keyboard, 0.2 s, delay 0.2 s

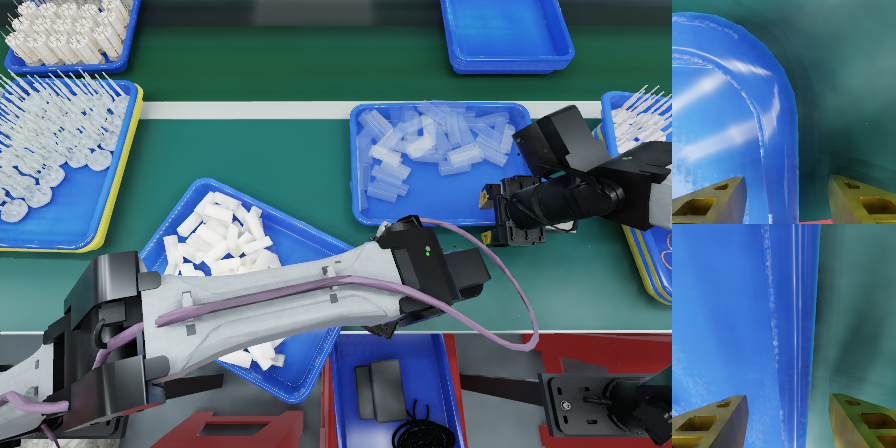R 249 535 216, -19 96 20, 2 21 -98, 41. L 22 543 86, -22 97 10, 86 24 -46, 42. Camera 565, 0 93 36, 100 0 0

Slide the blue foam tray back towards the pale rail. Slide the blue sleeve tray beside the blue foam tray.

L> d1 r3
